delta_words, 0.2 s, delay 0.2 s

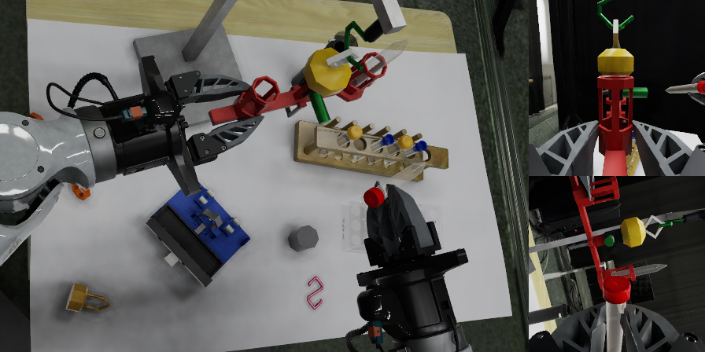R 392 611 170, -26 1 97, 23 -97 8, 15. L 224 624 256, 93 0 37, 37 0 -93, 29. Camera 924, 35 90 26, 93 -37 0

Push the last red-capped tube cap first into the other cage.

R left 17 up 13 near 5 tipaway 5 ccw 2 tipright 11 close 15 L close 29
